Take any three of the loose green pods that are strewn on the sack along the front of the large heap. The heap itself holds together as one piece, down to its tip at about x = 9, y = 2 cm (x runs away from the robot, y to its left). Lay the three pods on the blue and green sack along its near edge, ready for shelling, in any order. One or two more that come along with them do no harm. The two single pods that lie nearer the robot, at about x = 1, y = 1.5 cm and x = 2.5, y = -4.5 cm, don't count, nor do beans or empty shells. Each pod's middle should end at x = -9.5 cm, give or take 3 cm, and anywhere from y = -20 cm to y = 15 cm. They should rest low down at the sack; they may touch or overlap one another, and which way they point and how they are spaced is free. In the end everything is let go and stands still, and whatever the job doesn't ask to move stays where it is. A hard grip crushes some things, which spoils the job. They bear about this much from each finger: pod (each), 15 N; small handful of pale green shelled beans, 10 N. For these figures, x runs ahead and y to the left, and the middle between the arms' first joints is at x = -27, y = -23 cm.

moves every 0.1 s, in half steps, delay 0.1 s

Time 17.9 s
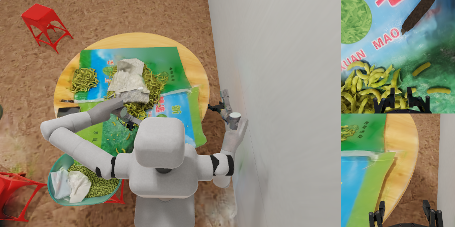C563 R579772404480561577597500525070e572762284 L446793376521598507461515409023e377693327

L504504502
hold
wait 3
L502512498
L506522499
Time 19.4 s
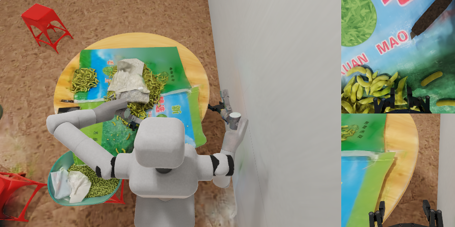C563 R579772404480561577597500525070e572762284 L448800378521598508463515408023e382692333

L502508498500502500495e505498507
L502510498500502500495
L500504500500502500490
L500502500500500500490
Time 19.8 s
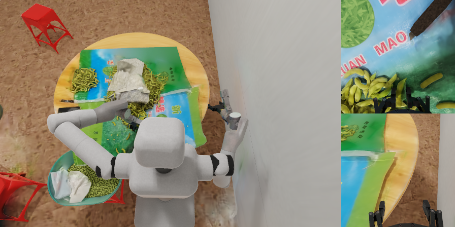C563 R579772404480561577597500525070e572762284 L448801378521598508462515409020e382692334

L502500500500500500492
hold
L500492498
L500484496
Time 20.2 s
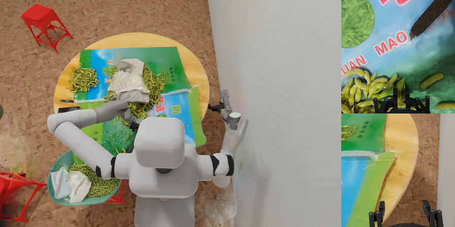C563 R579772404480561577597500525070e572762284 L449801378521598508462515409013e382693334

L500474496500500500505
L500470496
L501468494
L500474496
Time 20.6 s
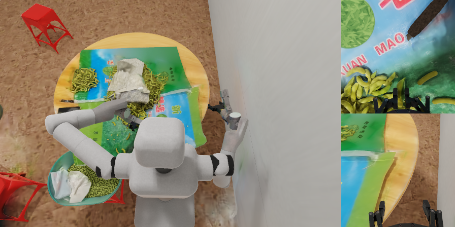C563 R579772404480561577597500525070e572762284 L448798376520598507462515409013e381691332

L502486500
L500494500
hold
hold
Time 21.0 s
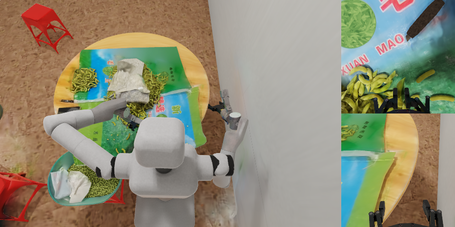C563 R579772404480561577597500525070e572762284 L449795376520598508462515409013e380690331

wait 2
L494498497e495502493
L475500487498500500500e481506474
L451502470496500498500e466512448
L431504451494500497500e455516420
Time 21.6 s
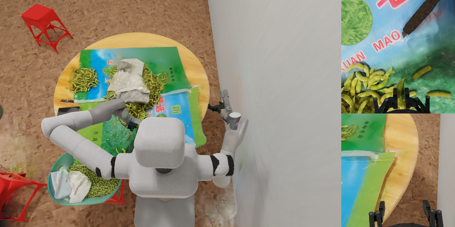C563 R579772404480561577597500525070e572762284 L445794374520598507462515409013e377691326

L415506433492500499500e452522400
L409506423490500501500e456528382
L410508411490500501500e463532371
L415510403492500503500e476532366
